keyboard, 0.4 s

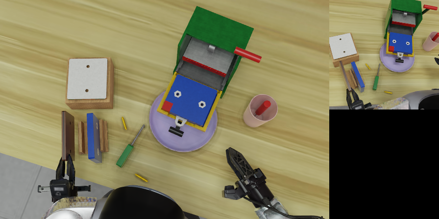R 154 795 110, -54 0 84, -1 100 0, 28. L -239 831 100, -7 11 99, -100 -6 -6, 9. Camera 978, 0 97 26, 100 0 0

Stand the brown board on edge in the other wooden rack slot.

L> d12 f11 w13 k2 q1 l1 x9
